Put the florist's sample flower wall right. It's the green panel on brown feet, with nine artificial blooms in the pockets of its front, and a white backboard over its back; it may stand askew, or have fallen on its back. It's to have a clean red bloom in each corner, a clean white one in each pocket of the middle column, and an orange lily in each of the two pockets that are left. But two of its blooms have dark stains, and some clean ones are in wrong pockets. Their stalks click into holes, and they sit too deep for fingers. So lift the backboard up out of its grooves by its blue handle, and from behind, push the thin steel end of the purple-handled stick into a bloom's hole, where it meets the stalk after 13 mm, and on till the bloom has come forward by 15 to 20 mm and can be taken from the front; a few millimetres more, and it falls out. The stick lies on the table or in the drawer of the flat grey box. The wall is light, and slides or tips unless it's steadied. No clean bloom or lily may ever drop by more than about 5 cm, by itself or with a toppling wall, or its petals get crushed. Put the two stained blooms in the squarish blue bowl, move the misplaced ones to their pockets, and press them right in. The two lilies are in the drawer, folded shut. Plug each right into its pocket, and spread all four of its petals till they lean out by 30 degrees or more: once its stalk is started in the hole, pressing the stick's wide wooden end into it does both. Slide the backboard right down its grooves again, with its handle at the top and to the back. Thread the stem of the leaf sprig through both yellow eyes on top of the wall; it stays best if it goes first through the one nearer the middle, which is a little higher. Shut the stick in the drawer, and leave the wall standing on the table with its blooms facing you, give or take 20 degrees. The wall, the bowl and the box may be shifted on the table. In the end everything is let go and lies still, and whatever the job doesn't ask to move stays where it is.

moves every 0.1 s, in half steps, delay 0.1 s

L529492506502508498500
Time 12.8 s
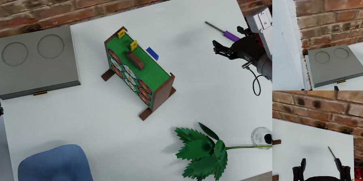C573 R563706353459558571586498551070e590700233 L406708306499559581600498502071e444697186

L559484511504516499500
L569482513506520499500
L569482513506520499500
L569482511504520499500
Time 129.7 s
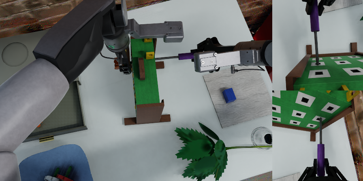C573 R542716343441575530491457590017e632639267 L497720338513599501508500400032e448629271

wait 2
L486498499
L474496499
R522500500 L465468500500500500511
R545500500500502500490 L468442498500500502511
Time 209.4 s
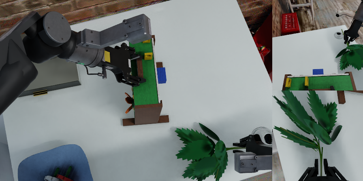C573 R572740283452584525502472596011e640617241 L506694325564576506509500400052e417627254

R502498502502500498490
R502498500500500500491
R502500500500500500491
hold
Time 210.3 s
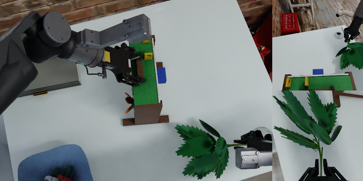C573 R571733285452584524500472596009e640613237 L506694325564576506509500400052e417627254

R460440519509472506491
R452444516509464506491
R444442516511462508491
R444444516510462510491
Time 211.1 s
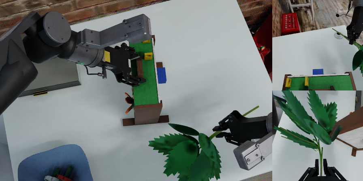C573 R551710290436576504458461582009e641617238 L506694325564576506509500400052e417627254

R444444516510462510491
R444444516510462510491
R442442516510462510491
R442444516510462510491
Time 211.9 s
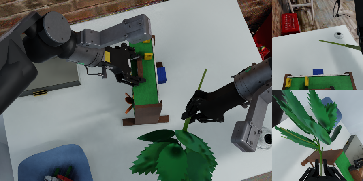C573 R530688293433569474428446543009e635635261 L506694325564576506509500400052e417627254

R444462506508464510491
R451478499509468508491
R462488497507476507491
R469496494505482505491
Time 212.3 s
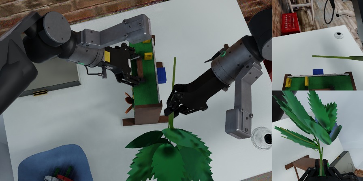C573 R520682294436567462423439521009e627642274 L506694325564576506509500400052e417627254

R477504494504486503491
R481506492502488502491
R487506493502490502491
R489506496502492502491
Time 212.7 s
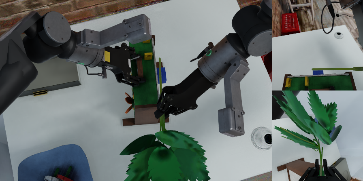C573 R515683292439567457423437512009e622644279 L506694325564576506509500400052e417627254

R489506496502492502491e491482515
R489504494502492502491e491476517
R490502498502492500491
R492502499
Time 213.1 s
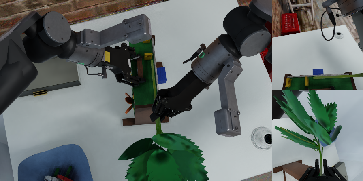C573 R513684291440566454424436507009e620642281 L506694325564576506509500400052e417627254

R496502499
hold
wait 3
R501500504
R500502510
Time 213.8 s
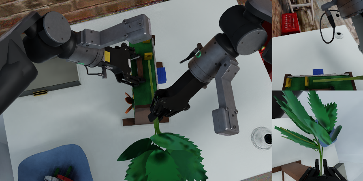C573 R512684291441566454424436506009e619642282 L506694325564576506509500400052e417627254

R500502512
R500502508e497482506
R499502508e499476508
R501500514
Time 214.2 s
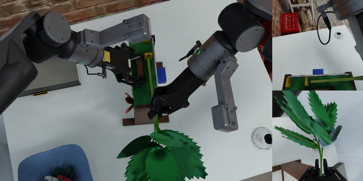C573 R512685293441565453424435506009e619642283 L506694325564576506509500400052e417627254

R501500516
R499500508
R499502506
R498502510e495482507
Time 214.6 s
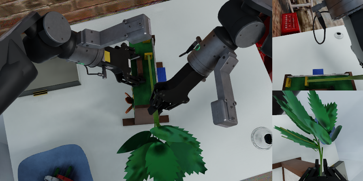C573 R512685295441566454424436506009e618639284 L506694325564576506509500400052e417627254

R500502512e494478509
R502502511
R500502508
R498502510
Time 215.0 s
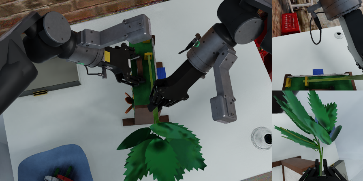C573 R512685297441566454424436506009e617637285 L506694325564576506509500400052e417627254

R498502512
R499502508e495484505
R500502508e495482505
R502502513
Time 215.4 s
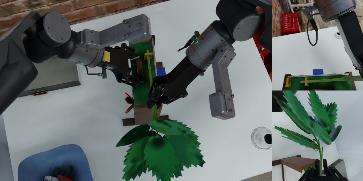C573 R512686299441566453424435506009e616636286 L506694325564576506509500400052e417627254

R500502512
R499500506
R499500508
R498502510
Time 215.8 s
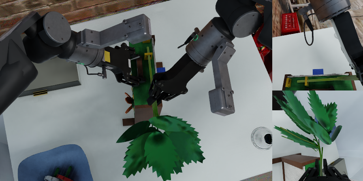C573 R512686301441566454424436506009e615635287 L506694325564576506509500400052e417627254

R498504512e493486507
R499502508e495484505
R500500510
R498500510
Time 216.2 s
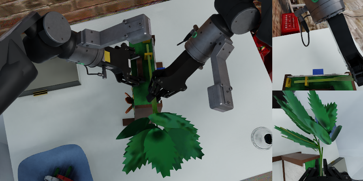C573 R511687303441566454424436506009e614633288 L506694325564576506509500400052e417627254

R500502512
R500502508
R499502508
R499502508
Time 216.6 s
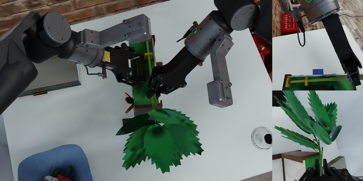C573 R511687305441566454424436506009e613633289 L506694325564576506509500400052e417627254

R498502510
R499502508e493486505
R499502508e493486505
R500502512
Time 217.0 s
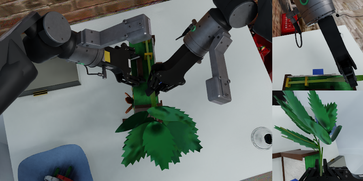C573 R511687307441566453424435506009e611632290 L506694325564576506509500400052e417627254

R499502514
R500502508
R501502506
R500504510
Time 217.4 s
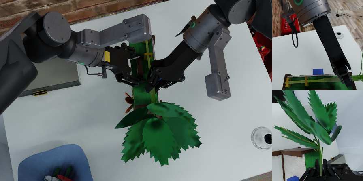C573 R511688309441566454424435506009e610632291 L506694325564576506510500400052e417627254

R500504512
R499502506
R499502506
R498504510
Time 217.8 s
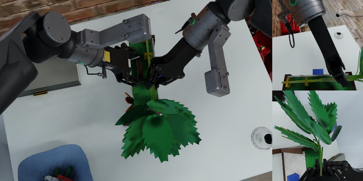C573 R511688311441566454424436506009e609632292 L506694325564576506510500400052e417627254

R500504512
R499502506e493488505
Re495488503
hold
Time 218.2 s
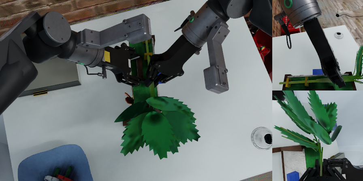C573 R510688312441566453424435506009e608631293 L506694325564576506509500400052e417627254

hold
hold
R500504502506500501491
R500508502510500500491
R500508500508500501491
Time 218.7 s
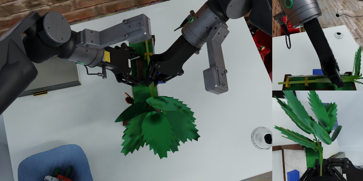C573 R510689313441567456424436504009e608631293 L506694325564576506509500400052e417627254

R500508500508500501491
R502504500504500501514
R500500498500500500512
R502500500500502500509
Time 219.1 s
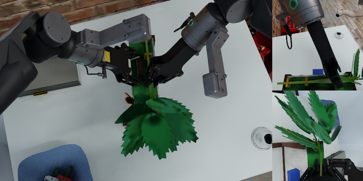C573 R510691313441569458424435500011e609631292 L506694325564576506509500400052e417627254

hold
hold
hold
hold
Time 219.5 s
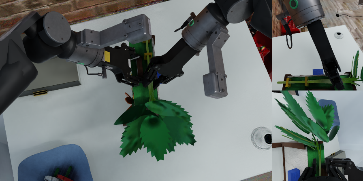C573 R511691313441569459424435501020e609631291 L506694325564576506509500400052e417627254

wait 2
R518478512
R534458525
R544450537
R544450535
R526470523
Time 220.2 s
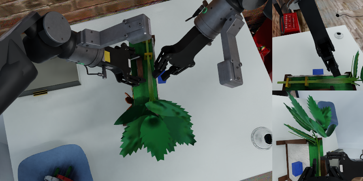C573 R517683317441569458424435501020e611628290 L506694325564576506510500400052e417627254

R508490512
hold
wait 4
R526500515498510502500 L500496500
R554500528494522501500 L500492500
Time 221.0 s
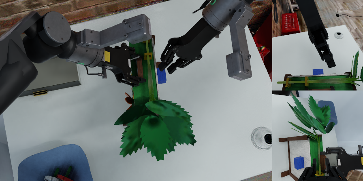C573 R520680319440569459424435502020e612626289 L506694325564576506509500400052e417627254

R565502534494528501500 L500492500
R562502536494528501500 L498492500500496500490
R562504536493530503500 L496492501500492500490
R555506531494526501500 L496492501500492500490
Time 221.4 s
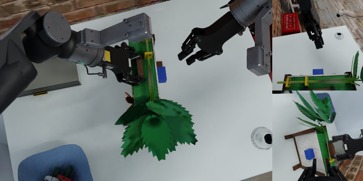C573 R532680326432566468427434519020e620627283 L506693325564577507511500401052e416627254

R553514532494528501509 L493494503500482500490
R554518539491534502509 L491496502500472500490
R542516528494526501506 L494498499500480498490
R542520528494526501510 L494500497500478498490
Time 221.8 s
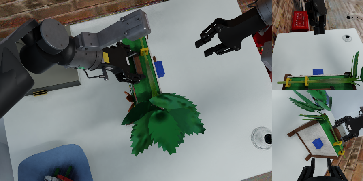C573 R542682333426564480433435536028e625628277 L504691326562577517525500403052e413627251

R546522535491532502509 L491500502500468500490
R538520525494524501505 L492500499498480500490
R538520525494524501509 L497500495498480498490
R546524535492532500509 L489502502500468500490
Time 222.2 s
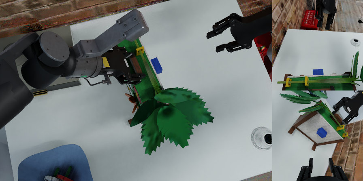C573 R549686339422562491442436551038e628630273 L503691326558576527542500409052e410630248

R540522526492524499505 L492502499500478500490
R538520525494524501509 L497502495500480498490e494532489
R546522537491532502509 L491500502500468500490
R538522523494522501506 L494500499500478500490
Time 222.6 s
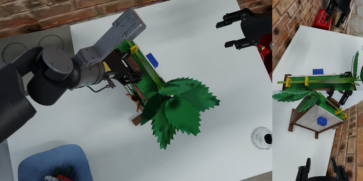C573 R556689345421561501452438562048e630630271 L501691327553576537557500418052e409634245

R536520525494524501510 L500500498500480498490
R546524535492532500509 L491500502500468498490
R538520523494522501505 L494502499500480500490
R534518523494522501509 L501502496500484500490
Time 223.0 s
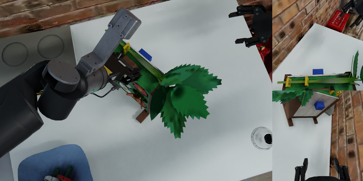C573 R565693352422561515468441574061e632631268 L499691327543577548575500433052e409640244

R537518529494526501508 L495500503500476500490
R540520526494524501505 L498498502502478498490
R522512512496512501500 L504498499502490498490
R508506501 L500500500500482500490e508502510
